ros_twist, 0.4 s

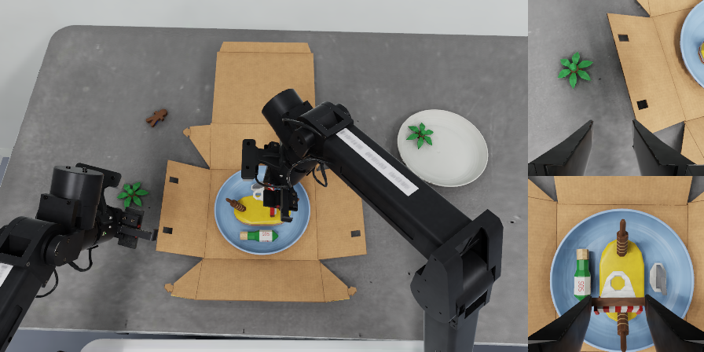R 329 -13 123, -1 36 -93, 100 -1 -1, 43. L 266 235 151, 47 -13 -87, -27 -96 0, 31. Camera -1 -2 848, 45 0 -89, 0 -100 0

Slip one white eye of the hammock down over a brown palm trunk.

right_twist: {linear: {x: -0.001, y: 0.030, z: -0.026}, angular: {x: 0.00, y: 0.00, z: -0.01}}
right_gripper: {position: 0.000}
left_twist: {linear: {x: 0.000, y: 0.000, z: 0.000}, angular: {x: 0.00, y: 0.00, z: 0.00}}
left_gripper: {position: 0.032}
